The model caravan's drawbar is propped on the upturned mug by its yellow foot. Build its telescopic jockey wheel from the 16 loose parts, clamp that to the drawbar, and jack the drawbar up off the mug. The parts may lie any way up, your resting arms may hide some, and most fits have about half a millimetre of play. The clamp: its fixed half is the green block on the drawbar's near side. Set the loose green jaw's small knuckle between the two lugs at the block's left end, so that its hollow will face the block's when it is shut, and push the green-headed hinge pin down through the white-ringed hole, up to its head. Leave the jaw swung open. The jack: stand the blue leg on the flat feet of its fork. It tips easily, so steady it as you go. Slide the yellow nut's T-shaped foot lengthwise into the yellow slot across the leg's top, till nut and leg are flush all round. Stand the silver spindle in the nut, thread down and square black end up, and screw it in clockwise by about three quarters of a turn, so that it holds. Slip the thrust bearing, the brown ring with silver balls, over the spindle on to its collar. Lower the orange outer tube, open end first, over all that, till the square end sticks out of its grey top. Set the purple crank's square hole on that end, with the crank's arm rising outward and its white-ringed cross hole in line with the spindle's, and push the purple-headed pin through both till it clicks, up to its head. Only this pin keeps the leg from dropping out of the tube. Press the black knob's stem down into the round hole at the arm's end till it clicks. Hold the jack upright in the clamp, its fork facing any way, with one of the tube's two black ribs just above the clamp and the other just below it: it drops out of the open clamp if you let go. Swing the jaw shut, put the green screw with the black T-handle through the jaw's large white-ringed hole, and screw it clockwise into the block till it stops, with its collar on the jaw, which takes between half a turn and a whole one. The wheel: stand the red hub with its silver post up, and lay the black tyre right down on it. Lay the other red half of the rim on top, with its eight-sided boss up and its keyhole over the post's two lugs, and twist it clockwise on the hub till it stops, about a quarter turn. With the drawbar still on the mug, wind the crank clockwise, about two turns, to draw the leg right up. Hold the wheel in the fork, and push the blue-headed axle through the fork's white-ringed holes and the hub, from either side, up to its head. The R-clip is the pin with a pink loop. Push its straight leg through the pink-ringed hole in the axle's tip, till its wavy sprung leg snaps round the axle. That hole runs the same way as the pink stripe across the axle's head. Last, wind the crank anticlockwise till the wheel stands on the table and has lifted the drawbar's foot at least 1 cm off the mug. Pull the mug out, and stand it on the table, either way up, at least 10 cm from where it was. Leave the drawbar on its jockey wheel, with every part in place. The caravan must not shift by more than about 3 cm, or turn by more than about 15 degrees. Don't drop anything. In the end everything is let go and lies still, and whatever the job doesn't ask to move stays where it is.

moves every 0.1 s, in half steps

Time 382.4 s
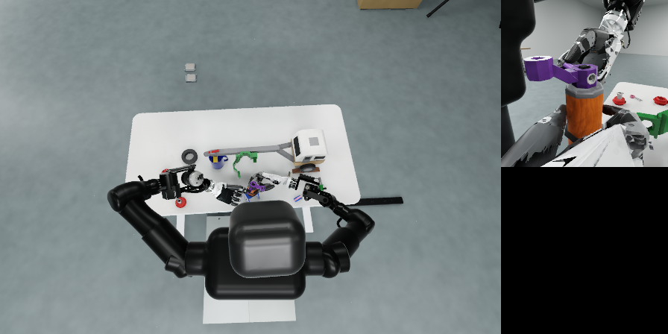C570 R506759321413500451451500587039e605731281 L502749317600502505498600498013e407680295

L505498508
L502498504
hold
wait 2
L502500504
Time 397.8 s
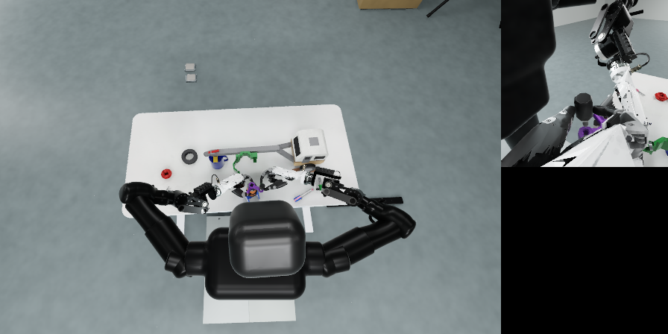C570 R515730315417525451449501586020e618696278 L504761324584550479525500597039e408692299

R499508502493498496490
R499510502493500496490
R497510501493500496490
R497508501
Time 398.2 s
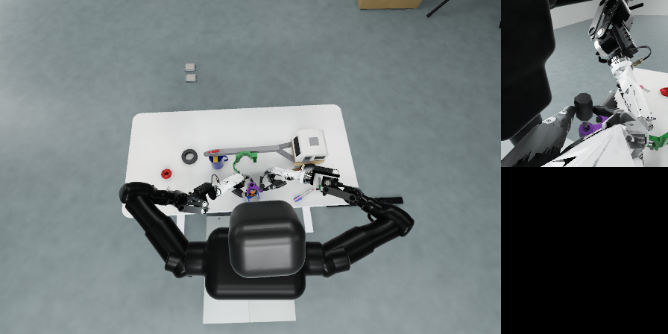C570 R515732315417525450449506586020e618696279 L504761324584550479525500597039e408692299

R497506501
R498506499
R501504498
R503502499
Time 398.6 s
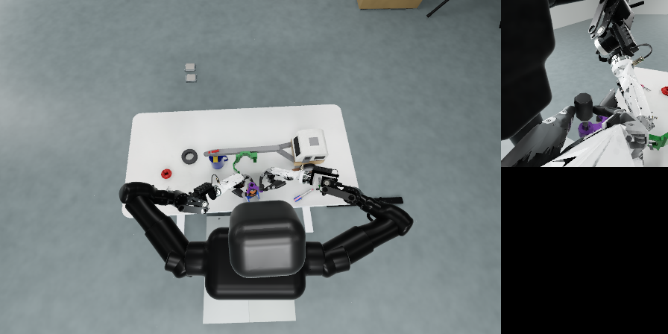C570 R515733315418525449449506586020e617696279 L504761324584550479525500597039e408692299

R503504499
R503504502
R501504503
R499504502
